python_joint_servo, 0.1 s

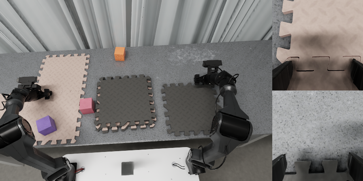R joints -26 94 -65 23 33 -34, 404 -432 44, 58 -2 -81, -4 -100 0, 87. L joints 28 101 -64 -35 31 54, 398 468 21, 60 -1 -80, -3 -100 -1, 86. Camera -104 -34 795, 52 -2 -85, -7 -100 -2
right.servo_j([-0.448, 1.645, -1.142, 0.405, 0.577, -0.598])
right.gripper.move(0.087)
left.servo_j([0.491, 1.761, -1.116, -0.614, 0.543, 0.948])
left.gripper.move(0.086)

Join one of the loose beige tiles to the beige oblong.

right.servo_j([-0.429, 1.646, -1.149, 0.388, 0.575, -0.567])
left.servo_j([0.491, 1.759, -1.113, -0.613, 0.540, 0.948])
left.gripper.move(0.088)
